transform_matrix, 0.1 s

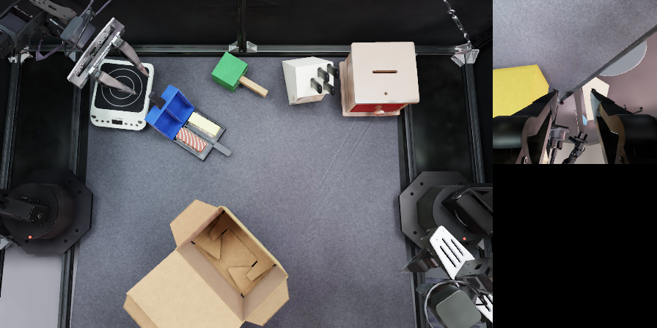R -120 -304 230, -28 38 -88, -81 -58 0, 34. L 269 223 181, -50 -78 -38, 84 -54 -1, 42. Camera -3 -1 857, 14 0 -99, 0 -100 0
right matrix: 0.514 -0.811 -0.278 -0.120 -0.716 -0.584 0.381 -0.304 -0.472 0.003 -0.882 0.230; gripper: 0.034
left matrix: 0.198 0.843 -0.499 0.269 0.330 -0.537 -0.776 0.223 -0.923 -0.011 -0.385 0.181; gripper: 0.042

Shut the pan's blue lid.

right matrix: 0.514 -0.812 -0.278 -0.120 -0.716 -0.584 0.382 -0.305 -0.472 0.003 -0.881 0.230
left matrix: 0.134 0.834 -0.535 0.273 0.199 -0.552 -0.810 0.231 -0.971 0.002 -0.240 0.175; gripper: 0.041
